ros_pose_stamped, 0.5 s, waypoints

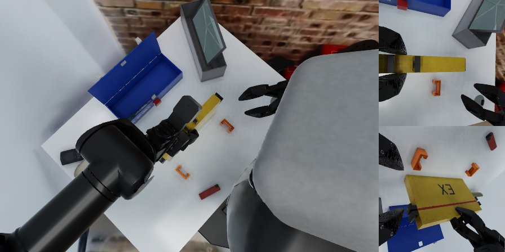R 202 -177 105, 56 70 -43, 62 0 79, 67. L 277 2 143, -1 -50 -87, -100 0 1, 30. Camera 183 100 854, 13 -14 -98, -72 -69 0
right_pose: {position: {x: 0.2016, y: -0.1766, z: 0.1048}, orientation: {x: 0.471, y: 0.704, z: 0.530, w: 0.045}}
right_gripper: {position: 0.0673}
left_pose: {position: {x: 0.2766, y: 0.0021, z: 0.1426}, orientation: {x: 0.685, y: -0.681, z: 0.180, w: 0.186}}
left_gripper: {position: 0.0299}

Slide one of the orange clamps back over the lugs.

right_pose: {position: {x: 0.1932, y: -0.1417, z: 0.0890}, orientation: {x: 0.594, y: 0.689, z: 0.387, w: -0.148}}
right_gripper: {position: 0.0684}
left_pose: {position: {x: 0.2764, y: 0.0021, z: 0.1428}, orientation: {x: 0.685, y: -0.680, z: 0.181, w: 0.186}}
left_gripper: {position: 0.0000}
